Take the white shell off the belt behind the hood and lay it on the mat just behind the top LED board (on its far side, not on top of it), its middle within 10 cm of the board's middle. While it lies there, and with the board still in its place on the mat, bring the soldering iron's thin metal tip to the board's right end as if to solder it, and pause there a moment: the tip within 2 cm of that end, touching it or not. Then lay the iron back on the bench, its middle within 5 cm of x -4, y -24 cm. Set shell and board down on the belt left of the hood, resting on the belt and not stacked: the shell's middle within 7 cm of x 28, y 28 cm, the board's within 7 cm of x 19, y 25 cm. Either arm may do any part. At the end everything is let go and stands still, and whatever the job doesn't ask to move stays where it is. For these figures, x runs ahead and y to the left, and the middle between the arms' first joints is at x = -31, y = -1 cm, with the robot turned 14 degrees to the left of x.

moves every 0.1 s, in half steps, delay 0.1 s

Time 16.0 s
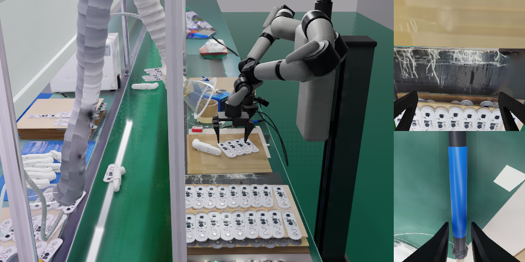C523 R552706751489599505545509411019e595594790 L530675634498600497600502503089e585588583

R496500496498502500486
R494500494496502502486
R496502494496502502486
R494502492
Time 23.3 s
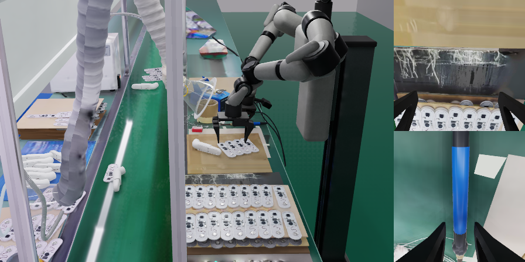C523 R552705750489599512514514402031e596591789 L530675634498600497600502503089e585588583

R512486510 L496506508498512504500
R512468506 L492510518498526508500
R512456474 L490518536498546512493e488488514
R514452448506500496500 L484520544494558518493e482486518
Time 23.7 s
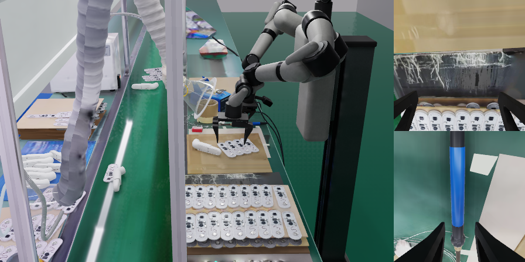C523 R552701749489599512514514402032e596589789 L529678637495600497599505490088e585588584

R517458418 L474518550494562522491
R513468406 L471514554496564524495
R511478418e472518490 L480520552494564522493
R505482438e474506488 L486524550494562520495
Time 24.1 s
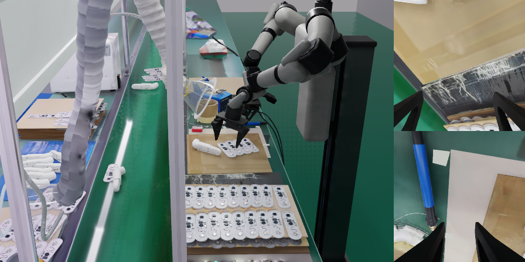C523 R556694734492599514514515402032e594591789 L526682646480598498584516448076e581587586

R482484478 L482520552494564522492
R480490496502500506500 L486520552494564520494e470500522
L487520554494564520492e468500524
L483516554494564522495
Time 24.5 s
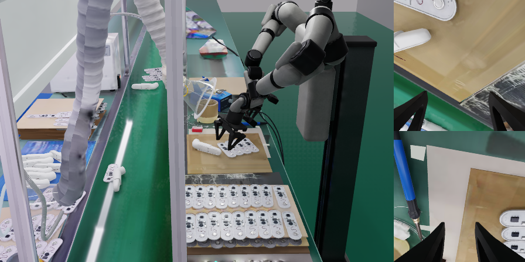C523 R555691728491599514515515402032e591591787 L523688656467594506549523416066e576588590

Re492482492 L485518554494564520494
Re492480490 L490522550492564520500
R490492498 L488520550494564520500
R492494496 L490520552494566520500
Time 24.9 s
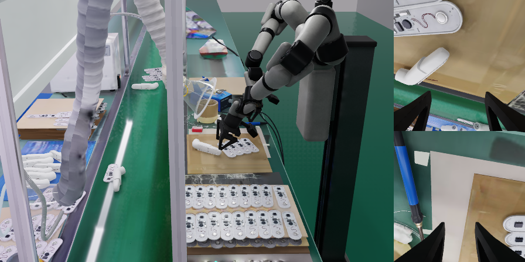C523 R555692730491598515514516402032e591590786 L520692666459589519503522403059e570590594

R510504498 L488520548492564520500
R512506500 L492520546492564518500
Re492482490 L492516536494550514500
R496500504e492480490 L494512524494536510500
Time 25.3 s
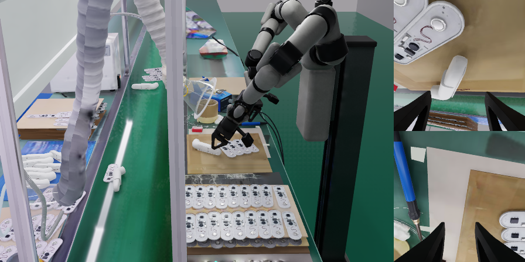C523 R556692728492599514515515402032e590589786 L517696674458585533459515410059e564592600

R488494502 L500506512496520504500
R494498498 L502502504500508500500
R510502498
R508502498
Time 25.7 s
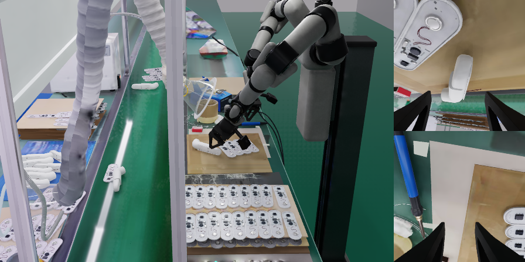C523 R554691729490598515514516402032e590587785 L517696677460584537448512416059e561592603

hold
hold
R502502504
hold
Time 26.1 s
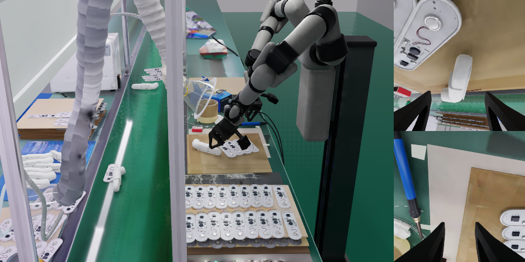C523 R555691728491599514515515402032e589587785 L517697677460584537447512416059e561592603

hold
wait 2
L492508508494502502500
L482516516488502504500
L474520526486504506500
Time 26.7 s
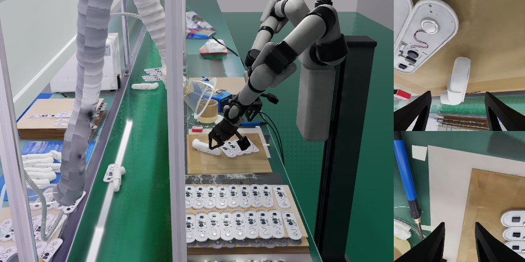C523 R555691729491599514515516402032e589587785 L516698677460585535446509416059e560593604

L472522530486504506500
L480524522492502504490
L490522518498500500490
L492520512500498500487
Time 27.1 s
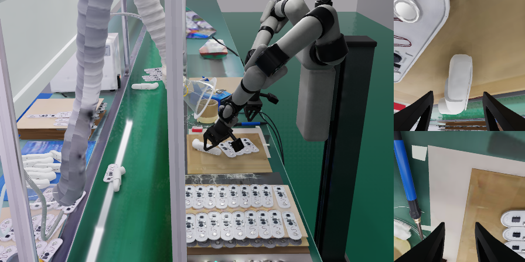C523 R555691729491599514515516402032e589587785 L511702681458586529444501417052e556596610

L490516510502498500492
L494512514502500500487
L494510510502500500491
L496504510502500500463
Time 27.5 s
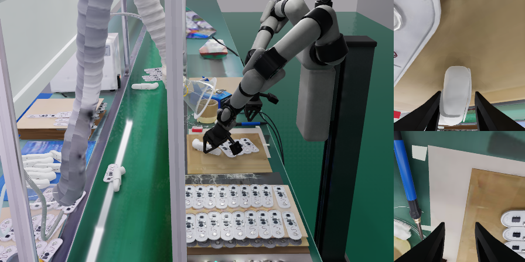C523 R555691729491599514515516402032e589587785 L510706681458586528444500417034e555599611

L500502508502498500467
L500500508502498500475
L500498508502498500475
L500498508502500500475
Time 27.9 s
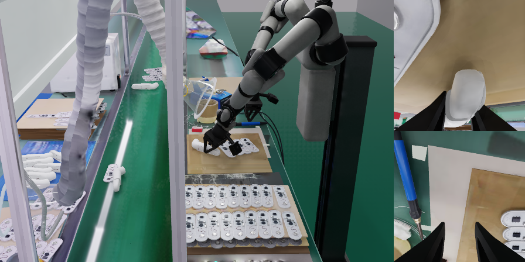C523 R555691729491599514515516402032e589587785 L509706681458586529444501417025e554599611

L500498508
L500498506
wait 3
L510488494
L520474486
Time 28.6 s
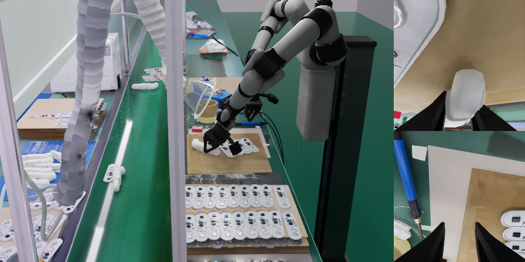C523 R555691729491599514515516402032e589587785 L510706682459586529444501417025e555599611

L494468460500484500490
L457470432498466502490
L421484427498460502490
L399492435498462504490
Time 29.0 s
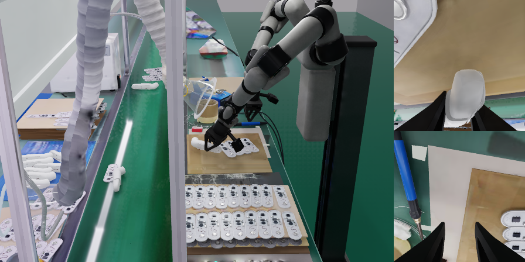C523 R555691729491599514515516402032e589587785 L508701675456586525455503411025e557596608

L390498447498464502490
L404504459498466498490
L402504471498468498490
L398502475498468500490
